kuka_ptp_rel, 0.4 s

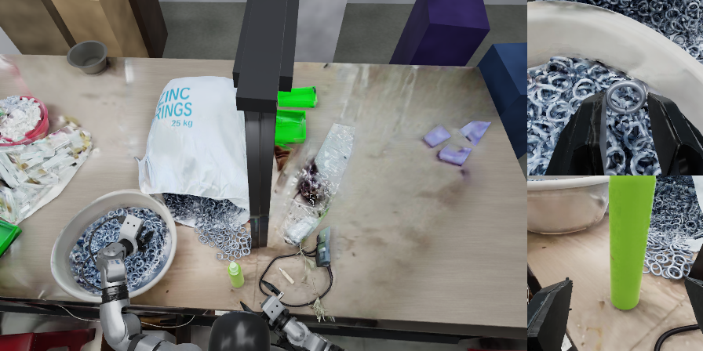R joints -2 -47 50 -35 23 -1 -11, 199 0 114, 65 74 -17, 75 -66 0, 79. L joints -48 76 -17 31 -38 40 -47, 373 333 155, 70 -27 -66, -37 -93 -2, 28. Camera 20 -28 1168, 48 0 -88, 2 -100 1

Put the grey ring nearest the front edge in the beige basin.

R: GRIP(79.8)
L: PTP_REL {A1 6.23, A2 -6.55, A3 4.73, A4 12.83, A5 -1.03, A6 -13.89, A7 2.28}
L: GRIP(14.7)
